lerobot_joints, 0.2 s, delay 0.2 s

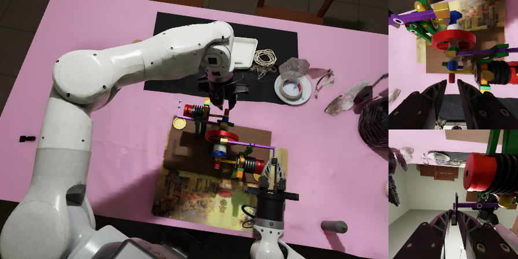R joints -17 -26 -41 -125 -144 36 61, 403 -116 221, 92 38 6, -38 92 -6, 11. L joints -10 -62 22 -66 -18 -38 -69, 499 90 188, -10 -26 -96, -35 91 -21, 22. Camera 152 -5 960, 28 17 -95, 53 -85 0
{"right_j1.pos": -17.3, "right_j2.pos": -25.6, "right_j3.pos": -40.7, "right_j4.pos": -125.0, "right_j5.pos": -144.1, "right_j6.pos": 35.5, "right_j7.pos": 61.5, "right_grip.pos": 13, "left_j1.pos": -10.3, "left_j2.pos": -62.1, "left_j3.pos": 22.4, "left_j4.pos": -66.1, "left_j5.pos": -17.7, "left_j6.pos": -37.5, "left_j7.pos": -68.8, "left_grip.pos": 27}

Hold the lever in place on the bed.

{"right_j1.pos": -18.4, "right_j2.pos": -26.0, "right_j3.pos": -40.7, "right_j4.pos": -125.2, "right_j5.pos": -146.1, "right_j6.pos": 34.3, "right_j7.pos": 63.6, "right_grip.pos": 0, "left_j1.pos": -10.3, "left_j2.pos": -62.1, "left_j3.pos": 22.4, "left_j4.pos": -66.1, "left_j5.pos": -17.7, "left_j6.pos": -37.5, "left_j7.pos": -68.8, "left_grip.pos": 26}
